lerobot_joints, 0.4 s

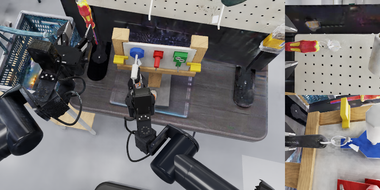R joints -32 -6 74 -70 -43 -3 -42, 516 123 158, 90 32 -28, 33 -94 -1, 18. L joints -9 55 -33 -113 52 -3 36, 555 281 337, 100 0 -6, 1 -100 3, 51. Camera 231 46 857, 32 7 -94, 21 -98 0
{"right_j1.pos": -32.4, "right_j2.pos": -6.4, "right_j3.pos": 74.4, "right_j4.pos": -70.2, "right_j5.pos": -43.4, "right_j6.pos": -3.3, "right_j7.pos": -42.4, "right_grip.pos": 17, "left_j1.pos": -9.4, "left_j2.pos": 54.8, "left_j3.pos": -32.5, "left_j4.pos": -113.0, "left_j5.pos": 52.1, "left_j6.pos": -2.6, "left_j7.pos": 36.4, "left_grip.pos": 48}

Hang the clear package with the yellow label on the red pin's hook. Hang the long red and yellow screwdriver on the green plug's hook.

{"right_j1.pos": -32.4, "right_j2.pos": -6.4, "right_j3.pos": 74.4, "right_j4.pos": -70.2, "right_j5.pos": -43.4, "right_j6.pos": -3.4, "right_j7.pos": -42.4, "right_grip.pos": 31, "left_j1.pos": -9.4, "left_j2.pos": 54.8, "left_j3.pos": -32.5, "left_j4.pos": -113.0, "left_j5.pos": 52.1, "left_j6.pos": -2.6, "left_j7.pos": 36.4, "left_grip.pos": 48}
